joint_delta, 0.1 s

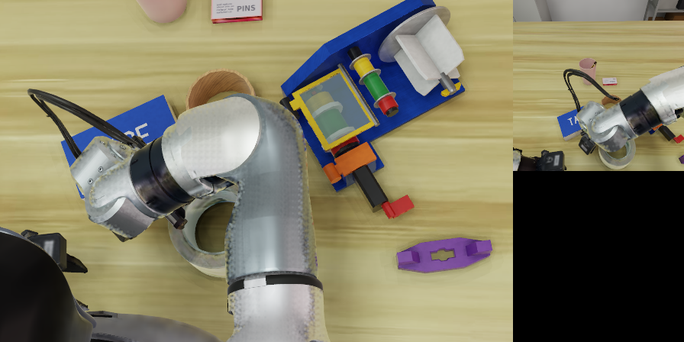R joints -95 -9 102 -10 11 61 62, 231 6 81, 19 -19 -96, -68 -73 1, 17. L joints -47 97 -88 -43 -48 17 -25, 114 119 85, -5 -57 -82, 96 20 -20, 39. Camera 1 -204 877, 30 15 -94, 6 -99 -14

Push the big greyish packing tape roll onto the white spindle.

R527517521535491489482501 L500500500500500500500501
